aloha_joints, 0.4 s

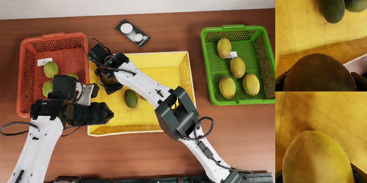R joints 43 146 128 -55 -5 104, 402 146 37, 15 27 -95, -84 -46 -27, 60. L joints -5 74 53 -57 29 -6, 236 144 147, 14 -50 -85, -8 -86 50, 65. Camera 41 24 898, 35 0 -94, -4 -100 -1
[-0.081, 1.299, 0.929, -0.989, 0.507, -0.109, 0.73, 0.745, 2.550, 2.234, -0.955, -0.087, 1.811, 0.67]

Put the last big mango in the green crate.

[-0.048, 1.407, 1.034, -1.004, 0.512, -0.071, 0.67, 0.734, 2.603, 2.449, -1.118, -0.097, 1.793, 0.63]
